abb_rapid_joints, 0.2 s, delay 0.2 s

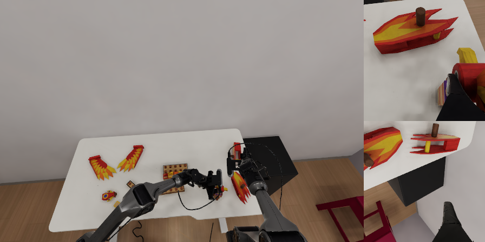R joints -4 69 -40 -33 32 -63, 297 -392 287, 52 -36 -78, 83 -3 56, 39. L joints -58 147 -114 -51 35 77, 227 -269 128, -12 -70 -71, -99 17 1, 28. Camera -61 -56 1073, 63 -4 -77, -8 -100 -1
T_ROB_R: MoveAbsJ [-4.3,69.3,-40.2,-33.1,32.4,-63.4], vmax, fine, tool0;
T_ROB_R: g_MoveTo 39.4;
T_ROB_L: MoveAbsJ [-58.4,146.7,-113.5,-50.9,35.1,76.6], vmax, fine, tool0;
T_ROB_L: g_MoveTo 27.6;

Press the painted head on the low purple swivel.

T_ROB_R: MoveAbsJ [-4.1,74.5,-43.2,-27.8,38.5,-61.7], vmax, fine, tool0;
T_ROB_L: MoveAbsJ [-58.7,146.9,-113.8,-50.4,35.1,76.1], vmax, fine, tool0;
T_ROB_L: g_MoveTo 0.0;
